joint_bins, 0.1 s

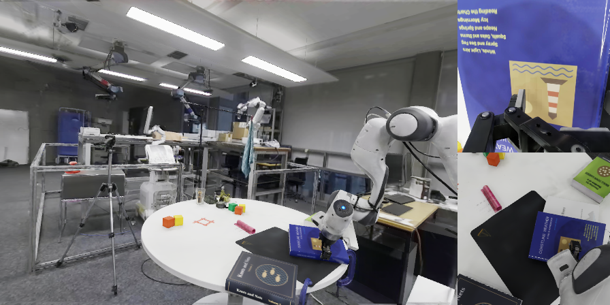R joints 13 25 -20 -137 -110 159 66, 498 -107 50, 38 -49 -78, -46 63 -62, 87. Camera 68 939 549, 73 -67 -7, -67 -74 8

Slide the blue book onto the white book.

127 127 127 129 131 131 123 255
